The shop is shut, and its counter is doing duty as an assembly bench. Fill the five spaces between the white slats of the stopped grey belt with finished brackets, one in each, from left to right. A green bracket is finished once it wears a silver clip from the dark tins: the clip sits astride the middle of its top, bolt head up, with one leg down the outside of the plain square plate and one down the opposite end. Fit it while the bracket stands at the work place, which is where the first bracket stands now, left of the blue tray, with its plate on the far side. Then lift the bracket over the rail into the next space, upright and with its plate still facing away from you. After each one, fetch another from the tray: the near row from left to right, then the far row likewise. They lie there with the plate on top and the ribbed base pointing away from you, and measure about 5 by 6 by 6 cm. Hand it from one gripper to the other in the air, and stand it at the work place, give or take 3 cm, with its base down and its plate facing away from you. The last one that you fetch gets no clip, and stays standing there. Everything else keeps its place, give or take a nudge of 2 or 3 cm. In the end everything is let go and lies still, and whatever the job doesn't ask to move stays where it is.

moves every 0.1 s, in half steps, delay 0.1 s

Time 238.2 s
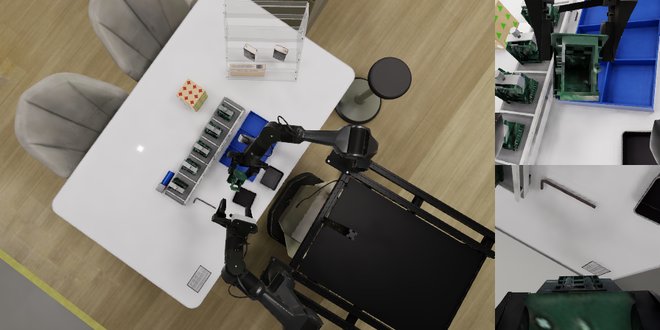C587 R490754253449562440585545474050 L490736228501561579585541467079

R504476462476502499490 L508490516508502502500
R505476463476500499490 L505490516506500501500
R505476468480498499490 L502492513
R506476472483498499490 L498496511
R505476475484498501490 L494496509
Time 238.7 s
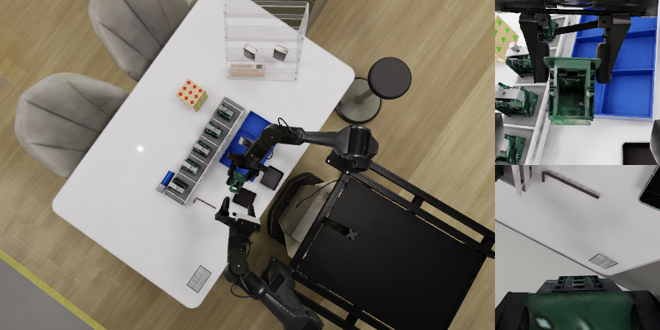C587 R489754251448559439585543469050 L493735229503559581583543466079

R505478475484496501490 L491498508
R507478474483496499490 L491498508
R507478474483496499490 L491498508
R507480474483496499490 L491498508
R507480474483496499490 L491498508
R507480474486496500490 L491498508
R505478475486496500490 L491498508
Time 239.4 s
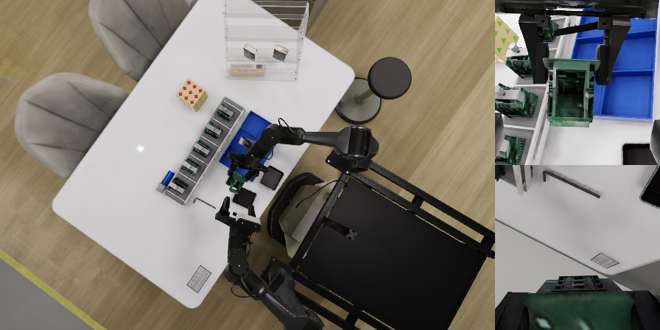C587 R489754251447559439584543468050 L493735229503559581583544466079

R505478475484496501490 L491498508
R507478474484494501490 L491498508
R507478474486494500490 L493498507
R507478474486494500490 L494500506
R505478475486496500490 L496500505
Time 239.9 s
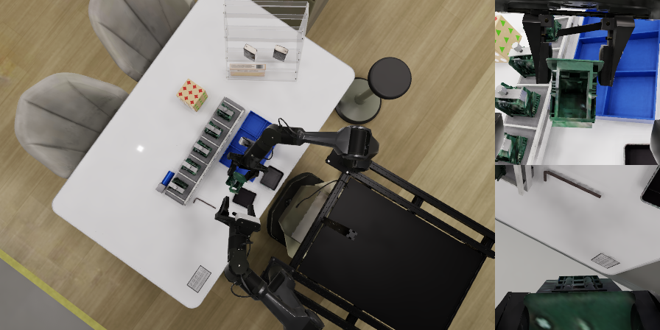C587 R489754251447559439584543468050 L492734230502559581584544467079

R505478475486496500490 L496500505
R507478474484496498490 L498498504
R507478474484496498490 L498498504
R505478475486496500490 L498498504
R505478475486494500490 L498498504
R505478475486494500490 L498498504
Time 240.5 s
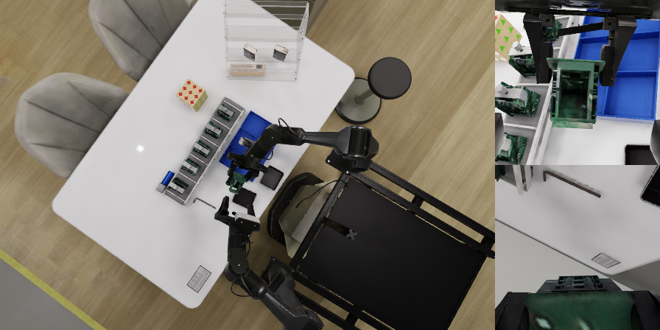C587 R489754251447559439584543468050 L492735230501559581584543467079

R506478477486494500490
R506478477486494500490
R505478475486496500490
R505478475486496500490
R505478478486496500490
R506478477486494500490
R506478477486494500490
R505478475486494500490
R505478475486496500490
R505478475486496500490
R505478478486496500490
R506478477486494500490
R505478475486494500490
R505478475486494500490
R505478475486496500490
R505478478486496500490 L500514514503502501500
R505478478486496500490 L498526530
R506478477486494500490 L499536542502504499500
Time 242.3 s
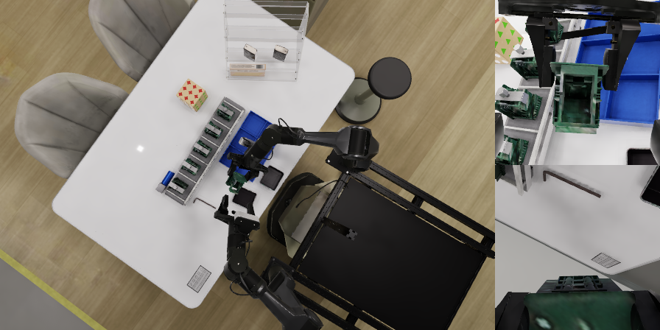C587 R489754251447559439584543468050 L492735232502557582584544468079

R505478475486494500490 L499544542
R505478475486494500490 L499540539
R503478476486496500490 L501534535500502500500
R505478478486496500490 L504526531
R505478478486496500490 L504520528
